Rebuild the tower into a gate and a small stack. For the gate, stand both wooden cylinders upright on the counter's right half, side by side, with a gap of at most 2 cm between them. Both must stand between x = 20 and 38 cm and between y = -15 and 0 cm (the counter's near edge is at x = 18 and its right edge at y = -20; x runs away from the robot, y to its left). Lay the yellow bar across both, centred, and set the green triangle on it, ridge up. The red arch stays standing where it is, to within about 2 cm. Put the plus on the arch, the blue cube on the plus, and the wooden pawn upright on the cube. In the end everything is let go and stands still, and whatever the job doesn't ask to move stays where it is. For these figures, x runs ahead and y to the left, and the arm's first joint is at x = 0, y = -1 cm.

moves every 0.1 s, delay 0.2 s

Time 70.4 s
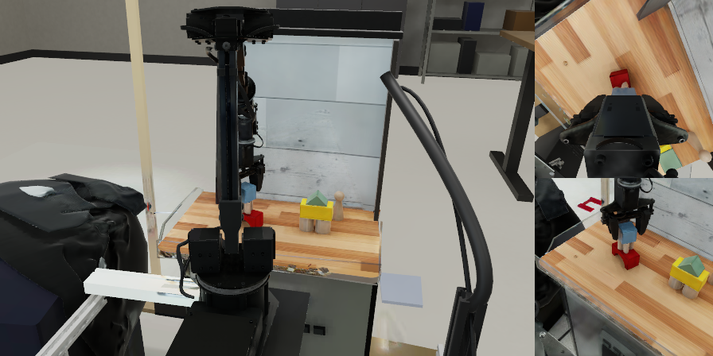C523 R489595452500600502433502426049

hold
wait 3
R501488501501501500500
R501477503502501499500
R508470504502508499500
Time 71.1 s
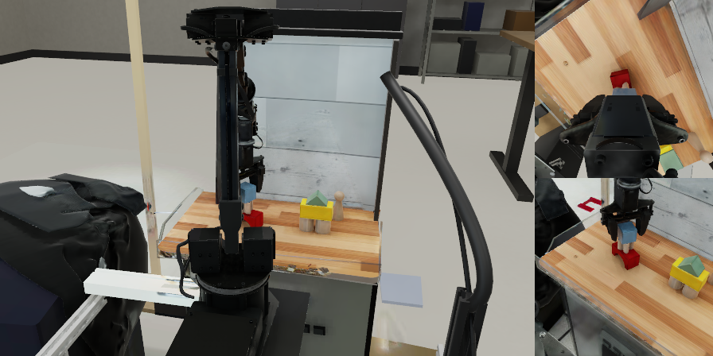C523 R489595451500600500433501426049

R514466506503514499500
R530473506502519499496
R544481507501524499500
R556491507501529499492
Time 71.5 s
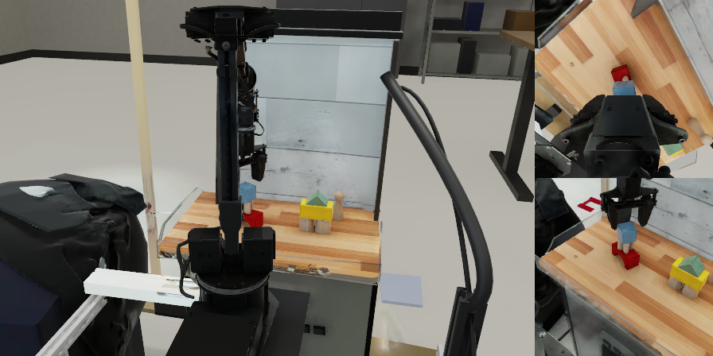C523 R492587452500600499422499437048

R562498508501531499495
R564506506500532499500
R564513506499532499500
R561517505499530499500
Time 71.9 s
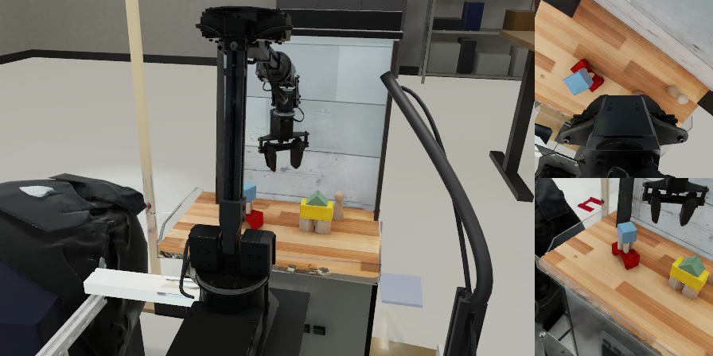C523 R513584456500600502403501474041

R558520506500529499500
R542519503500521499500
R527517500499514499500
R512514498499509500500
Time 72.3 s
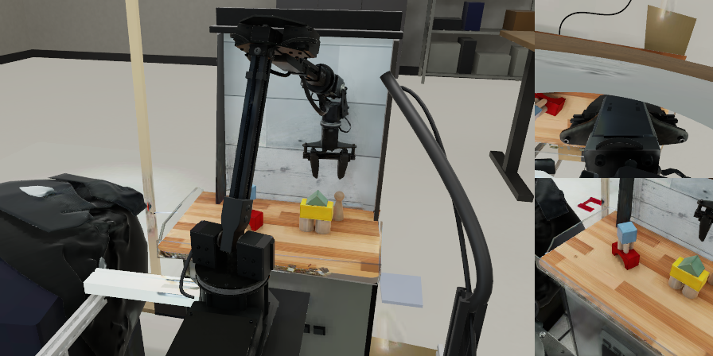C523 R533591459500600502401500512041

R504512498500506500500
R502507498500504500500
R503502498
R504500498
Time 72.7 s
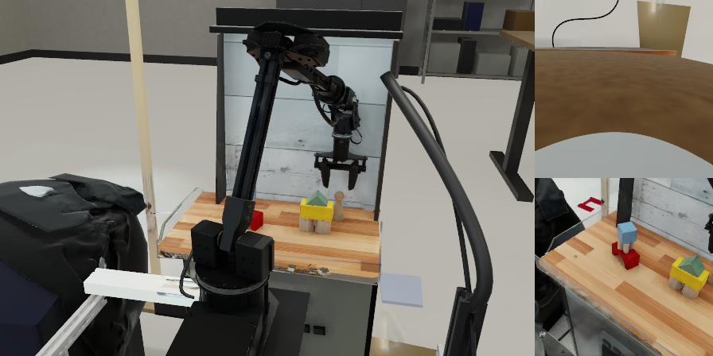C523 R535595459501600501402500521041

R503499499
R503499499
R503500499
R503500499
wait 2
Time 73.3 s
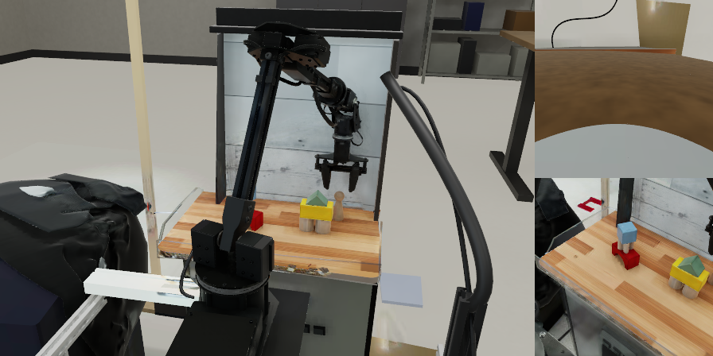C523 R535595459500600501402500521041

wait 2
R500509501
R500517502
R499522500499499501500
R498521498498498501500
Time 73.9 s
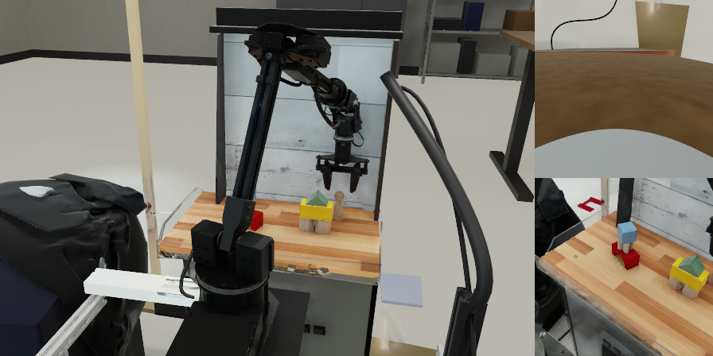C523 R536598460501600502402501522041

R499516498
R498512499
R498507499500499500460
R499503499500499500460
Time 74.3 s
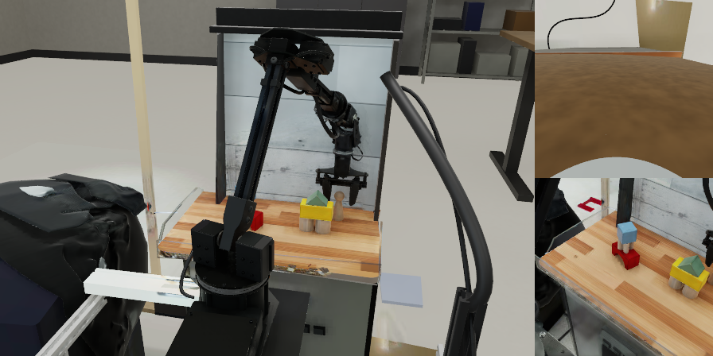C523 R536603459501600501402501522041

R498501500500499500473
R498501500499499501481
R499500500500499500481
R498500500500499500481
